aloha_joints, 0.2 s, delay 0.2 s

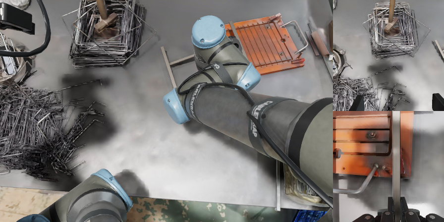R joints -50 -110 -117 -37 76 108, 541 -88 35, 23 -15 -96, -92 -36 -16, 10. L joints -47 -54 -111 -85 72 40, 379 333 416, 48 -2 -88, -1 -100 1, 88. Camera 64 -12 775, 41 8 -91, 9 -99 -4
[-0.816, -0.951, -1.932, -1.475, 1.255, 0.690, 1.00, -0.874, -1.925, -2.042, -0.639, 1.326, 1.892, 0.12]

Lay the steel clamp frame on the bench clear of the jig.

[-0.816, -0.951, -1.932, -1.475, 1.255, 0.690, 1.00, -0.873, -1.918, -2.034, -0.665, 1.322, 1.894, 0.00]
